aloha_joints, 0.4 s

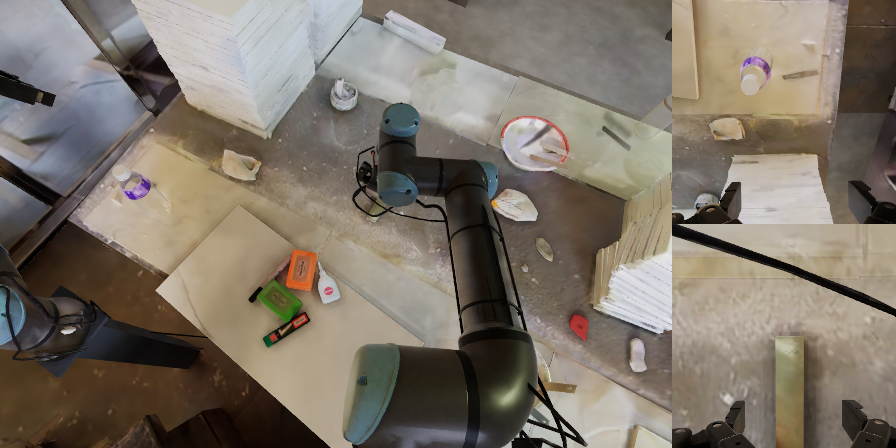R joints 115 -34 48 -103 -90 25, 696 -28 46, 0 0 -100, 0 100 0, 82. L joints 73 -126 112 -103 -82 -17, 379 562 413, 47 1 -88, -2 100 0, 87. Camera 226 -151 907, 36 20 -91, 49 -87 0
[1.271, -2.192, 1.947, -1.800, -1.425, -0.289, 1.00, 2.009, -0.598, 0.833, -1.803, -1.572, 0.436, 0.93]

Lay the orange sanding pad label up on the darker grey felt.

[1.271, -2.192, 1.947, -1.800, -1.425, -0.289, 1.00, 2.166, -0.809, 1.166, -1.934, -1.574, 0.400, 0.93]
